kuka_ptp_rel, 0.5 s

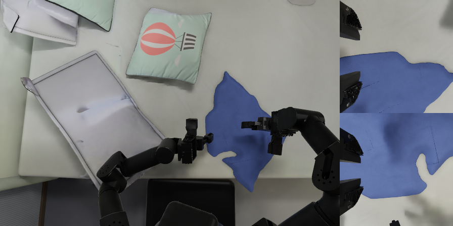R joints 51 -141 -13 -87 25 -43 -8, 427 -272 159, 1 41 -91, 8 91 41, 28. L joints -40 26 -63 -110 114 23 76, 391 -56 107, 36 -27 -89, -7 -96 27, 57. Camera 304 1 1337, 16 9 -98, 2 -100 -8

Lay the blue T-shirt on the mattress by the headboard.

R: PTP_REL {A1 -2.01, A2 2.73, A3 2.87, A4 7.08, A5 4.92, A6 -6.24, A7 -5.12}
R: GRIP(28.4)
L: PTP_REL {A1 -1.72, A2 -8.76, A3 -5.72, A4 13.19, A5 -4.07, A6 -2.86, A7 -1.37}
L: GRIP(57.8)
